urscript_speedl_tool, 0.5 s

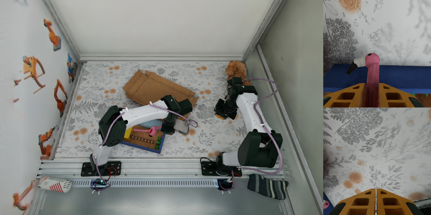R 296 804 418, -15 98 9, 85 18 -50, 0. L 41 859 361, 1 100 -1, -23 -1 -97, 13. Camera 946, 0 87 50, 100 0 0

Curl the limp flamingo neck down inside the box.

speedl(in_tool([0.000, 0.000, 0.000, 0.00, 0.00, 0.00]), a=5) # right
rq_move(255) # right
speedl(in_tool([-0.038, -0.007, -0.037, -0.01, 0.00, -0.63]), a=5) # left
rq_move(229) # left
